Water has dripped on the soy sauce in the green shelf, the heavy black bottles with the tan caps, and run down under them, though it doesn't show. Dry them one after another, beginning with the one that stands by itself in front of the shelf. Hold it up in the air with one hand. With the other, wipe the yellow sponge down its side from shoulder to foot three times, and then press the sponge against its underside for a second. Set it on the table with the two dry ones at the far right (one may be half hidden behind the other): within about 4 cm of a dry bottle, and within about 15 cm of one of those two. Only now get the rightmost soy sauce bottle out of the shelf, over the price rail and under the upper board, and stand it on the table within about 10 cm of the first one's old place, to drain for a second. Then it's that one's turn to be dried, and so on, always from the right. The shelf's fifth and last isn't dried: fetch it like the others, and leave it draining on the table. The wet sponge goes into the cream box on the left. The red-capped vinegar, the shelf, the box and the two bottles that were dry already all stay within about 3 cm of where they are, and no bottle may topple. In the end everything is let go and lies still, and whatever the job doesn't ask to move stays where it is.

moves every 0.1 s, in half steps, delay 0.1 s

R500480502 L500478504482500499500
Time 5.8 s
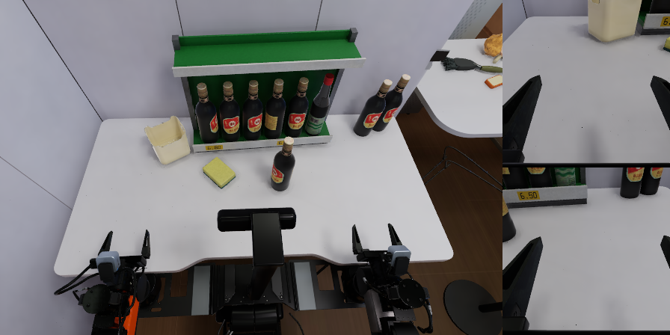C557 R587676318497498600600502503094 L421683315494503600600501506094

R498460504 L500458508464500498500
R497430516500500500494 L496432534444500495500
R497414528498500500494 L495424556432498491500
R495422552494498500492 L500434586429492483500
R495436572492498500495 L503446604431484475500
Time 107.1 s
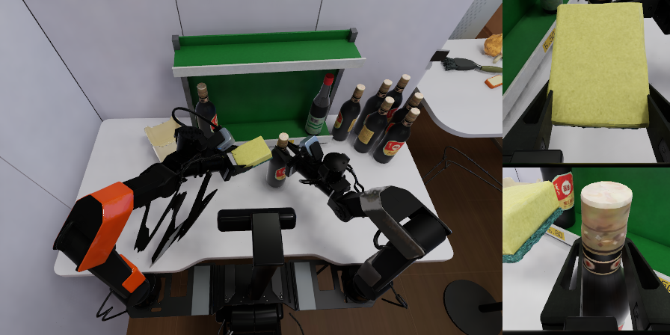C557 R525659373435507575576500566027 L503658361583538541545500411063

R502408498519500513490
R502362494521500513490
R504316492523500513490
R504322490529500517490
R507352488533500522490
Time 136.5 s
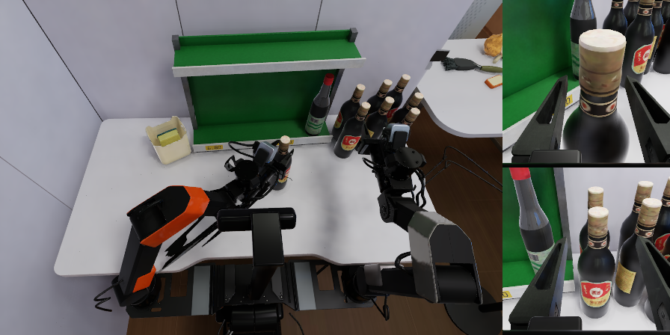C557 R591643380503500600600500497053 L530657371562500579579500438049

R502552502482500499500
R500550502484500499500
R500550504482500501500
R502552504482500501500
R502552502482500501500 L485498479
R502550502484500501500 L470496460
R500550504484500501500 L451490436
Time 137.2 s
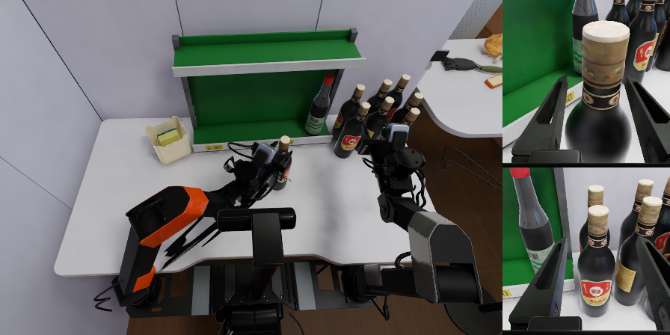C557 R591643380503501600600500497053 L527659369561501579579501439049

R500552504482500501500 L442482421
R502554504482500501500 L449486429
R502552502482500501500 L463490446
R502552502482500501500 L481494471
R500552502482500501500 L495500488
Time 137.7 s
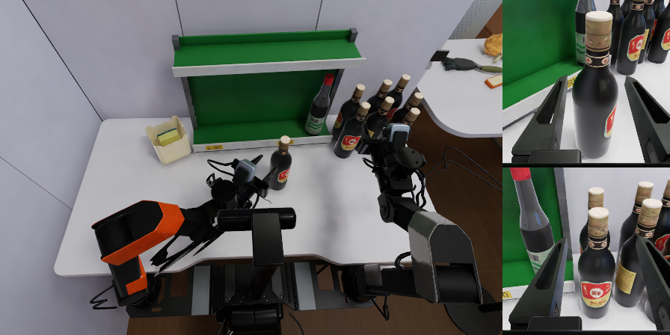C557 R591642380503500600600500497053 L517655355561500579579500439049

R500552504482500501500
R502552504482500501500
R502552502482500501500
R502552502482500501500
R500552502482500501500
R502552504482500501500
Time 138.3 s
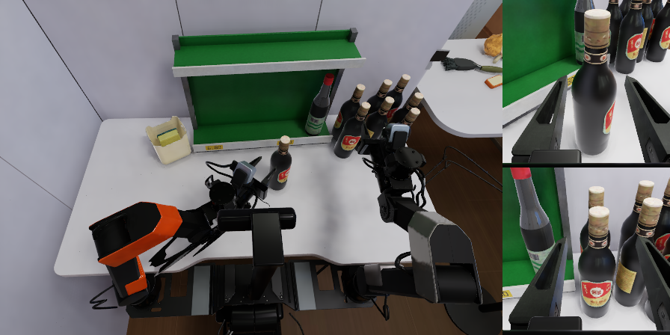C557 R590643380503501600600500497053 L517656355562500579579500438049

R502552504482500501500
R502552504482500501500
R500552502482500501500
R500552502484500501500
R500538502488500499500
R502536502488502499500
R502534502488502499500
R502534502488500501500
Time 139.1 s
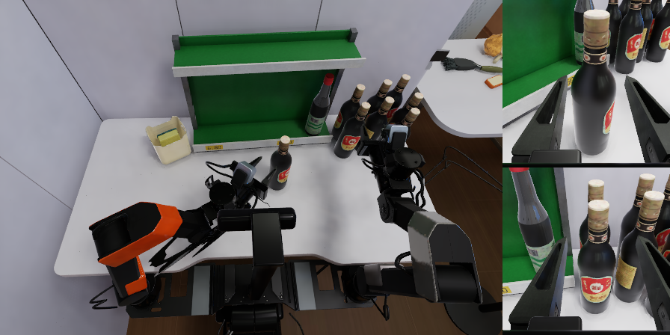C557 R591645380504503600600500496053 L517656355562500579579500438049

R502534502488500501500
R502532502490500500500
R500532502490500500500
R500532502488500499500
R500532502488500501500
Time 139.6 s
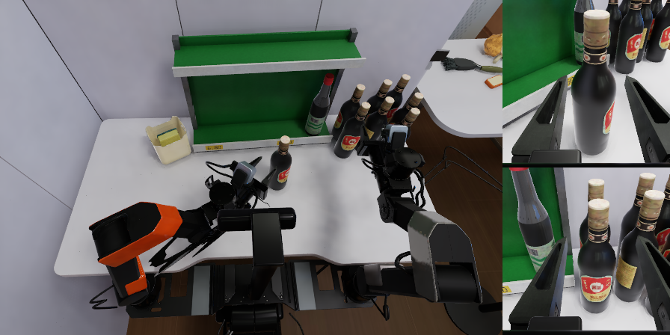C557 R591645380503503600600500497053 L517656355562500579579500438049

R502532502490500500500
R502530502490500500500
R500530502490500500500
R500532500490500502500
R500532500490500502500
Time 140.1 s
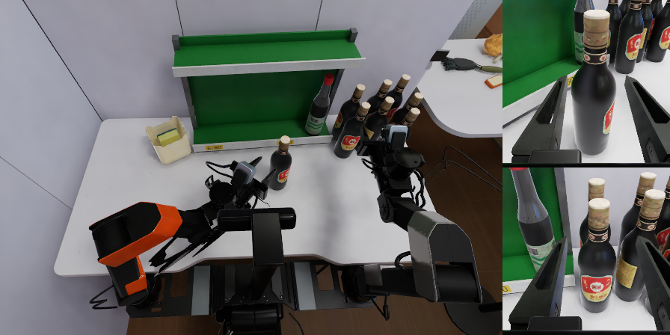C557 R591645380503503600600500497053 L517656355562500579579500438049

R502532502490500500500
R502532502488500499500
R500534502488500499500
R500534500488500501500
R500532500490500502500
R502530502490502500500
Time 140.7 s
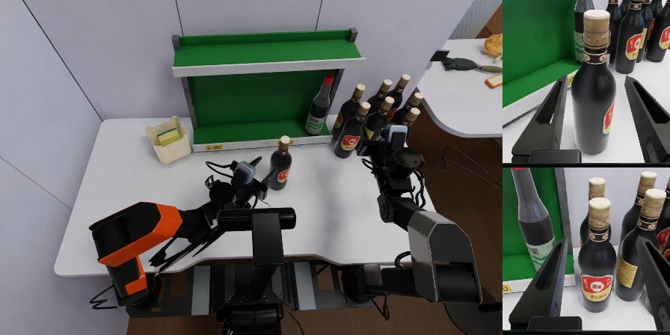C557 R590645380503503600600500497053 L517656355562500579579500438050

R502532502490502500500
R502532502490500500500
R502532502490500500500
R500534500488500501500
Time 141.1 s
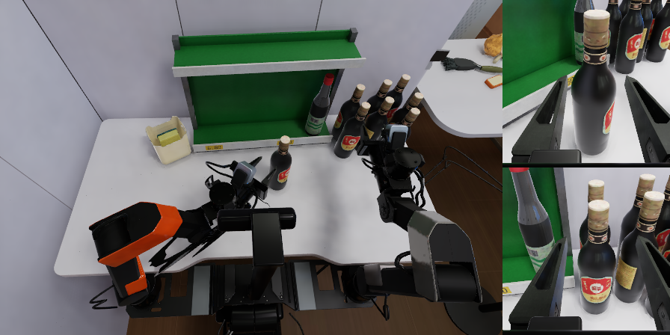C557 R591645380503502600600500497053 L517656355562500579579500438050

done
